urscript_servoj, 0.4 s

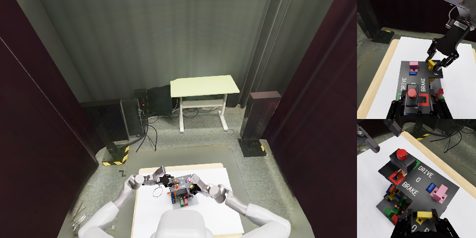R joints 34 60 -64 -115 56 33 -3, 410 -92 206, 47 55 -69, 76 -65 0, 34. L joints -43 51 59 -97 -41 20 -42, 438 38 276, 16 -84 -51, -98 -20 1, 42. Camera -55 -9 1386, 71 -2 -71, -6 -100 -3
servoj([0.5909, 1.0468, -1.1206, -2.0109, 0.9695, 0.5686, -0.0586]) # right
rq_move(131) # right
servoj([-0.7586, 0.8828, 1.0373, -1.6946, -0.7147, 0.3433, -0.7308]) # left
rq_move(102) # left

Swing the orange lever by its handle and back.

rq_move(255) # right
servoj([-0.7952, 0.7950, 1.0714, -1.5661, -0.6666, 0.2691, -0.7891]) # left
rq_move(101) # left
